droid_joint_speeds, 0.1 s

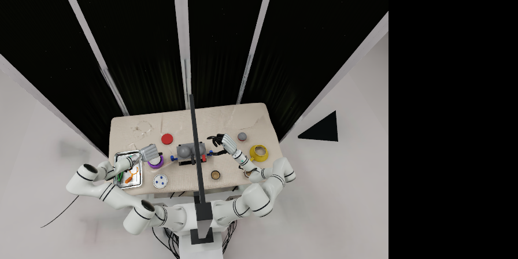R joints 33 -89 9 -77 -111 95 26, 339 -90 312, -9 99 -9, 48 12 87, 90, tips -22 69 140, -32 145 150, -43 76 115, -55 77 96, -72 81 90. L joints -48 -46 3 -99 115 46 21, 381 247 171, 18 3 -98, 27 -96 2, 73, tips 14 75 135, 30 134 155, 28 82 89, 43 83 79, 60 85 70. Camera -151 24 1340, 51 -3 -86, -9 -100 -2

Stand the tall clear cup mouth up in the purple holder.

[0.00, 0.00, 0.00, 0.00, 0.00, 0.00, 0.00, 0.11, 0.000, 0.000, 0.000, 0.000, 0.000, 0.000, 0.000, 0.000, 0.000, 0.000, 0.000, 0.000, 0.000, 0.000, 0.000, -0.34, -0.15, 0.24, 0.57, 0.32, 0.21, -0.94, 0.48, 0.000, 0.000, 0.000, 0.000, 0.000, 0.000, 0.000, 0.000, 0.000, 0.000, 0.000, 0.000, 0.000, 0.000, 0.000]
